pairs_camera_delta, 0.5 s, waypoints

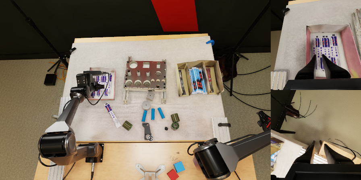R 569 168 739, 37 24 90, 39 84 -38, 28. L -241 -31 991, 2 -18 98, 100 -1 -2, 17. Camera 955, -8 -38 -92

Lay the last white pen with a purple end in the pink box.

R: position x=+0 y=+0 z=+0 rotation rx=+0.0 ry=+0.1 rz=-0.1 grip=+1 | L: position x=+88 y=+123 z=-80 rotation rx=-21.7 ry=-3.3 rz=-26.4 grip=+13
